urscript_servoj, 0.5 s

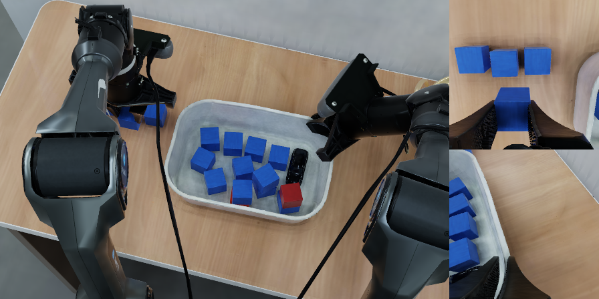R joints -10 111 -68 52 60 -105, 379 -51 68, 15 66 -73, 94 -33 -11, 10. L joints 14 101 -72 1 67 14, 312 248 80, -3 0 -100, 2 -100 0, 29. Camera -115 -28 959, 41 11 -90, 26 -97 0
servoj([-0.1796, 1.9421, -1.1905, 0.8995, 1.0416, -1.8330]) # right
rq_move(230) # right
servoj([0.2455, 1.7707, -1.2515, 0.0225, 1.1678, 0.2461]) # left
rq_move(180) # left

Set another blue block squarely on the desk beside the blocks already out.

rq_move(242) # right
servoj([0.2756, 1.8178, -1.1981, 0.0339, 1.0668, 0.2700]) # left
rq_move(255) # left
